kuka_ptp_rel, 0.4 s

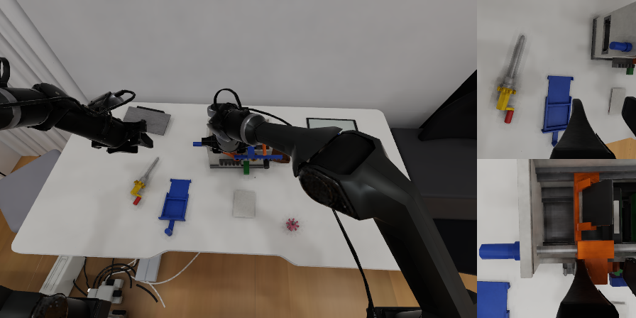R joints 45 143 -113 -20 48 51, 427 37 115, 35 2 -94, 4 -100 0, 40. L joints 7 101 -56 -40 39 26, 366 256 206, 28 -36 -89, 7 -92 39, 42. Camera 22 -2 684, 54 2 -84, 3 -100 0

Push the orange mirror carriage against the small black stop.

R: PTP_REL {A1 0.07, A2 0.19, A3 -0.38, A4 0.04, A5 0.22, A6 -0.01}
R: GRIP(40.2)
L: GRIP(40.6)
